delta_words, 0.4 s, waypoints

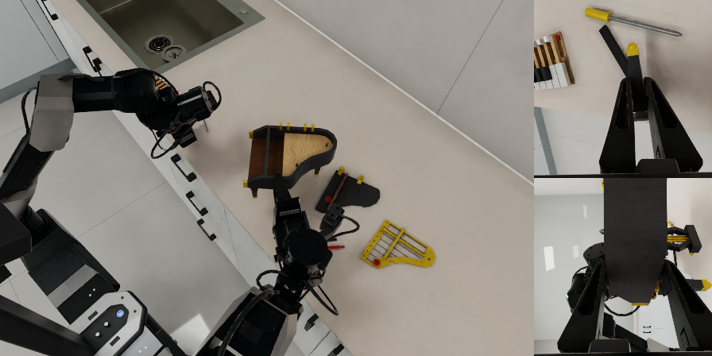R 16 608 357, -20 1 98, -1 100 -1, 40. L -205 707 591, 8 81 59, 48 49 -73, 12. Camera 750, -1 85 52, 100 1 0

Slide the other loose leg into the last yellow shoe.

R right 0 tipaway 0 close 40 L right 2 up 9 away 1 tipaway 1 tipright 1 close 12
